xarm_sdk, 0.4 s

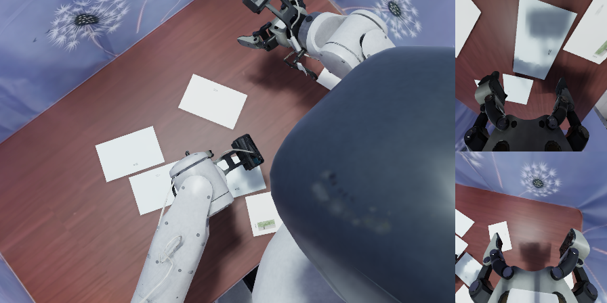R 457 -238 195, 80 13 -59, 18 -98 3, 121. L 278 45 53, 7 -14 -99, -98 19 -10, 103. Camera 171 98 1064, 13 -12 -98, -67 -74 0
right.set_servo_cartesian([457.0, -238.3, 194.6, 177.1, -53.9, 12.6])
right.set_gripper_position(850)
left.set_servo_cartesian([277.9, 44.5, 52.7, -174.2, -7.2, -101.5])
left.set_gripper_position(726)

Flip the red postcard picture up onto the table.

left.set_servo_cartesian([278.9, 38.9, 48.0, -176.2, -3.2, -107.7])
left.set_gripper_position(725)
